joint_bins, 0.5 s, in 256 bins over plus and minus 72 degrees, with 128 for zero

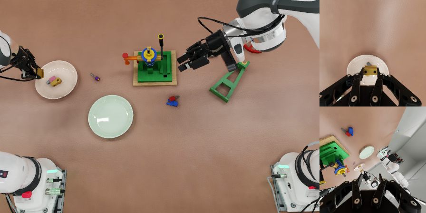R joints 17 3 16 -132 82 118 89, 352 -55 283, -29 86 -41, -82 0 57, 60. L joints -12 3 18 -148 -15 150 -80, 439 567 84, 1 -12 -99, 99 17 -1, 45. Camera -66 13 1039, 33 1 -94, -2 -100 -2

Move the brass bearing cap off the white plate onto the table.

128 128 128 128 128 128 128 172 121 152 124 166 157 121 137 14
